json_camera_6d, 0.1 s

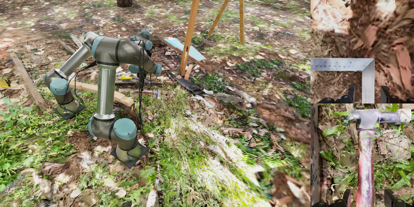R -107 -130 1573, -1 74 67, -3 67 -74, 55. L -92 -413 1906, -1 74 67, 73 -45 50, 44. Camera 1040, 0 -74 -67
{"right": {"position": [-0.107, -0.130, 1.573], "rotation": [0.999, 0.030, -0.018, -0.034, 0.670, -0.742], "gripper": 0.055}, "left": {"position": [-0.092, -0.413, 1.906], "rotation": [-0.678, -0.499, 0.540, 0.735, -0.454, 0.504], "gripper": 0.044}}

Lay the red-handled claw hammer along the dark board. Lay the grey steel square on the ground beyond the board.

{"right": {"position": [-0.107, -0.130, 1.573], "rotation": [0.999, 0.030, -0.018, -0.034, 0.670, -0.742], "gripper": 0.055}, "left": {"position": [-0.091, -0.420, 1.901], "rotation": [-0.679, -0.499, 0.539, 0.734, -0.458, 0.500], "gripper": 0.044}}
